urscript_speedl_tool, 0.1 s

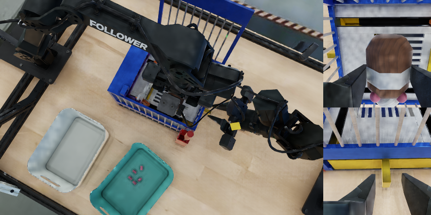R 151 693 144, -71 62 33, 43 0 90, 27. L 42 622 182, 0 100 0, -90 0 43, 46. Camera 732, 0 97 22, 100 0 0

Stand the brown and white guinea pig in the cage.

speedl(in_tool([0.142, 0.179, -0.157, 0.62, 0.54, 1.40]), a=5) # right
rq_move(167) # right
speedl(in_tool([-0.001, -0.007, 0.073, 0.04, -0.01, 0.01]), a=5) # left
rq_move(146) # left
